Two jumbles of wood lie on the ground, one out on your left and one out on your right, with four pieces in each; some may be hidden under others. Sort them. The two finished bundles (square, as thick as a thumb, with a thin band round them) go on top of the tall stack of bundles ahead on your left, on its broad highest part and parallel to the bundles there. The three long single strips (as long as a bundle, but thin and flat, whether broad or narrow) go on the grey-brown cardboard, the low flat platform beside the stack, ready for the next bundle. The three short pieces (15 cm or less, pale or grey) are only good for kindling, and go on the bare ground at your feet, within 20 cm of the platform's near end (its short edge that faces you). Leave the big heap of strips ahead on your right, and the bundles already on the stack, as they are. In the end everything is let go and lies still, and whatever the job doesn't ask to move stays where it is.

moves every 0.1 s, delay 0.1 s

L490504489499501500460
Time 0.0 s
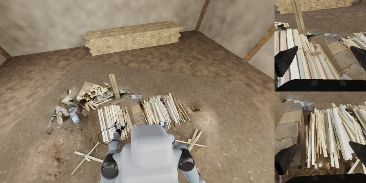C551 R553809378482557580598500522102e600754233 L449775370509529595600500491102e435747206

L480508479497501500460
L474511474496501501460
L476509474496502501463e483473481
L475510473496502501475e483472482
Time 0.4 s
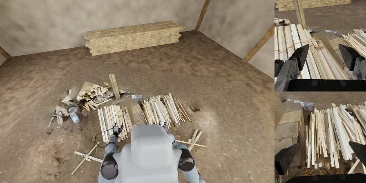C551 R553809378482557580598500522102e600754233 L442778363511533594599500489056e432742201

L475510473495502501486
L475511472494502501500
L474509472495503502500
L475509472495503502500
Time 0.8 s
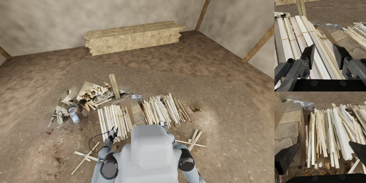C551 R553809378482557580598500522102e600754233 L433781353514538591599499485037e426731195

L474510472494502502500
L474509471494502501500
L475508472494503501500
L474509471493503502500
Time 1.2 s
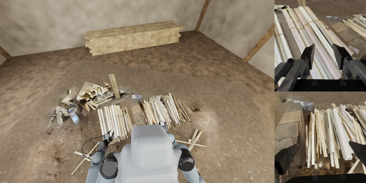C551 R553809378482557580598500522102e600754233 L423784342517545588598499481037e423721190

L474508471493503502500
L475508472494503502500
L474508473493503502500
L473510472493503502500
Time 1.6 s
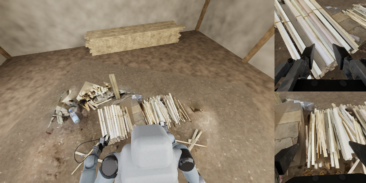C551 R553809378482557580598500522102e600754233 L413788330520554581597500476037e419711187

L473509472493503502500
L473511472493503502500
L473511474493503502500
L473511475493503502500
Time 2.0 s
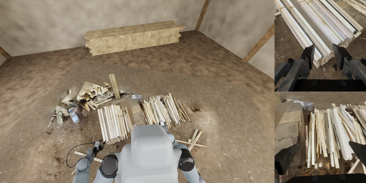C551 R553809378482557580598500522102e600754233 L402792320523562575596500471037e416704187

L473512476493503503500
L472514476492504503500
L473514476492504502500
L471515478493503502500
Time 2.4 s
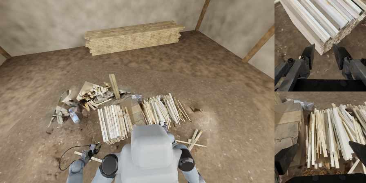C551 R553809378482557580598500522102e600754233 L392797311525570567594500466037e410700189

L471517478493503503500
L471517479493503503500
L471517480493504503500
L470518481493504503500
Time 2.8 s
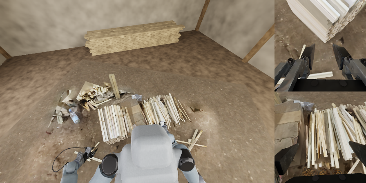C551 R553809378482557580598500522102e600754233 L383803304525576560592500462037e405698193

L471518482493503503500
L472520483493503503500
L472521484493503502500
L472520486494503502500
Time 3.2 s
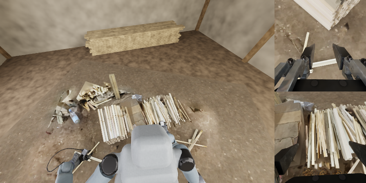C551 R553809378482557580598500522102e600754233 L371810297525583551590500457037e398697198

L471521487494503503500
L472522487494503503500
L472522488494503503500
L472522487494503503500
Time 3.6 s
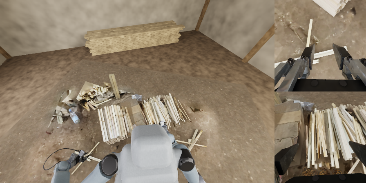C551 R553809378482557580598500522102e600754233 L359820292523588542588500452037e391699207

L472522488494503503500
L472522488494503502500
L472522489495503502500
L471523488495503503500
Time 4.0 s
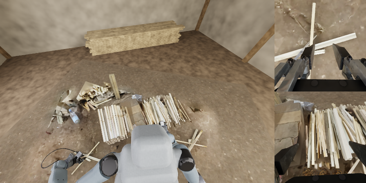C551 R553809378482557580598500522102e600754233 L349827289522591535585500448037e385701215

L472523487495502503500
L473523488495502503500
L476522490495502503500
L480519493496502502500
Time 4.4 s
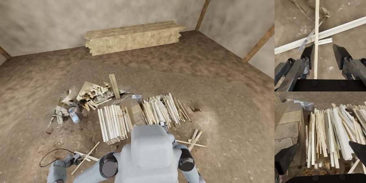C551 R553809378482557580598500522102e600754233 L337838284518595527583500444037e381707224

L484515495497501501500
L489509497
L493508499499501501500
L495510499498501501500
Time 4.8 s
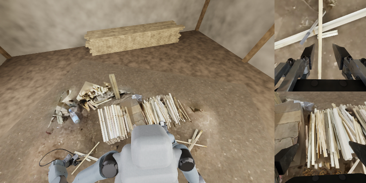C551 R553809378482557580598500522102e600754233 L333842282517596524582499443037e380712230

L496510500499501501500
L497509499499501501500
L498508498
L498508500
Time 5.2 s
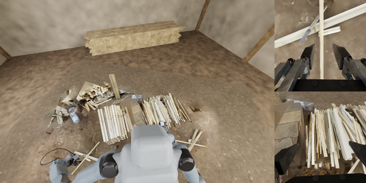C551 R553809378482557580598500522102e600754233 L331846282516596522581499442037e380715232

L498508500499500501500
L498507499
L499504500
L500502500
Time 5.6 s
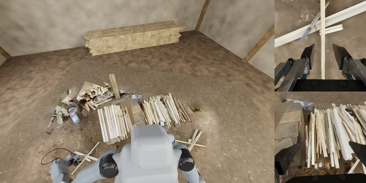C551 R553809378482557580598500522102e600754233 L330848282515597521581500442037e381717234

hold
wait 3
L504515504
L507529509
L509532512
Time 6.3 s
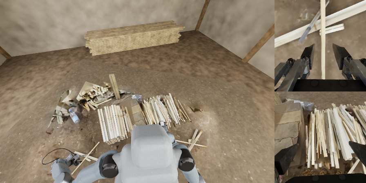C551 R553809378482557580598500522102e600754233 L331852282515597520581499441037e382720236

L503525510
L500521506
L499516503
L499512502
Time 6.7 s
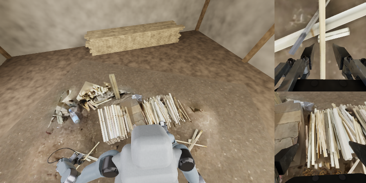C551 R553809378482557580598500522102e600754233 L334862285516597520581499441037e385730242

L498505501500500500463
L499502501500500500463
L499500500500500500475
L500500500500500500489
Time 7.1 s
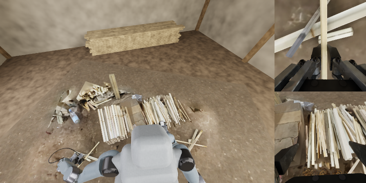C551 R553809378482557580598500522102e600754233 L333865285516597521581499441012e386732246

L500500500500500500489
L500500500500500500489
L500492500
L500485500
L498474499
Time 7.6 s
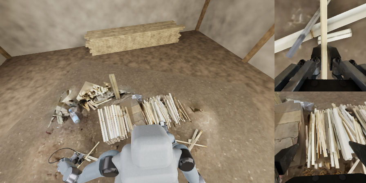C551 R553809378482557580598500522102e600754233 L334863285516597521581499442012e385730244

L499468500
L500462500
L500459501
L500475500
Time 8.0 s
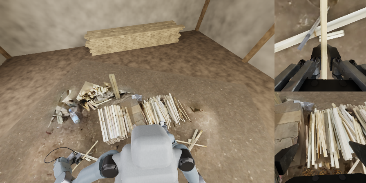C551 R553809378482557580598500522102e600754233 L333850285516597521582499442012e381719235

L501492500
hold
hold
hold
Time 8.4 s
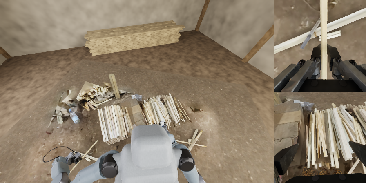C551 R553809378482557580598500522102e600754233 L333846285516597520581499441012e380712232

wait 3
L501480501500499500490
L503460503500498500490
L506446508500498500490
L514443512501498500490
L520444516501498499490
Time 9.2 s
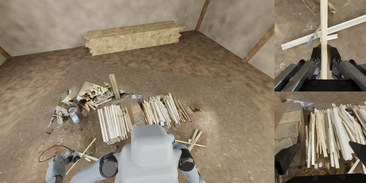C551 R553809378482557580598500522102e600754233 L335830287515596522584500446011e379700226

L523445521502498498490
L525449526503497499490
L527452528504497499490
L529460528504498498490
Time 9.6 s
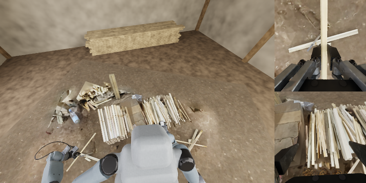C551 R553809378482557580598500522102e600754233 L343809295515596525587499451011e383692216

L526466527503497499490
L529469530504496498490
L533470534505496498490
L531476533504496498490
